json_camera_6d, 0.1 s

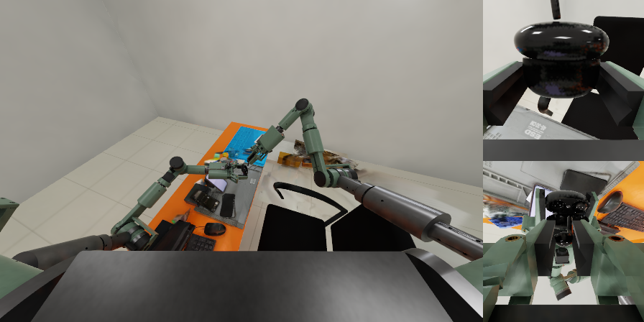R 49 -6 692, -62 68 39, 22 63 -74, 15. L 22 59 733, 98 5 17, 8 71 -70, 60. Base. Camera 753, -1 -69 -73
{"right": {"position": [0.049, -0.006, 0.692], "rotation": [0.752, 0.373, 0.543, 0.224, 0.630, -0.743], "gripper": 0.015}, "left": {"position": [0.022, 0.059, 0.733], "rotation": [0.159, -0.698, -0.698, 0.082, 0.714, -0.696], "gripper": 0.060}, "base": [0.000, 0.000, 0.000]}

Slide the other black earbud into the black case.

{"right": {"position": [0.046, -0.002, 0.698], "rotation": [0.751, 0.376, 0.543, 0.222, 0.631, -0.743], "gripper": 0.009}, "left": {"position": [0.023, 0.056, 0.732], "rotation": [0.156, -0.698, -0.699, 0.083, 0.714, -0.695], "gripper": 0.054}, "base": [0.000, 0.000, 0.000]}
